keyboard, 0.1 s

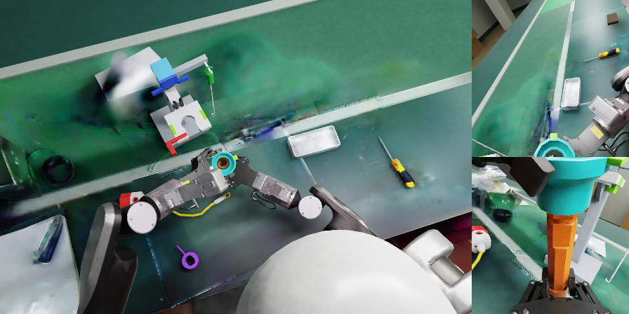R -39 951 303, -88 4 47, 45 -23 86, 26. L -32 820 259, 62 52 58, 46 36 -81, 55. Camera 1059, 0 95 32, 100 0 0

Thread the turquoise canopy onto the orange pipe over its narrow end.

R> x26 L> a1 f7 w3 x41
